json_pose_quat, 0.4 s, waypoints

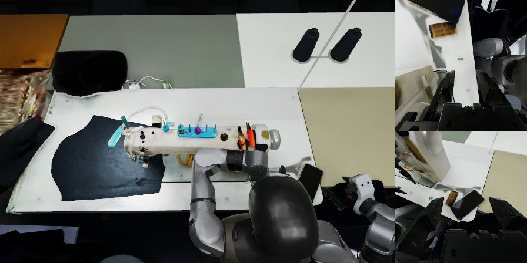R 162 -278 184, 72 32 -61, 37 -93 -5, 82. L 155 -71 118, -10 -30 -95, -99 16 5, 39. Camera -24 157 937, 45 0 -90, 0 -100 0
{"right": {"position": [0.162, -0.278, 0.184], "rotation": [0.105, -0.883, -0.160, -0.429], "gripper": 0.082}, "left": {"position": [0.155, -0.071, 0.118], "rotation": [0.138, 0.642, -0.749, 0.084], "gripper": 0.039}}

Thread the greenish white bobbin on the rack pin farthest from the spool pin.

{"left": {"position": [0.162, -0.090, 0.056], "rotation": [-0.002, 0.650, -0.760, -0.006], "gripper": 0.040}}
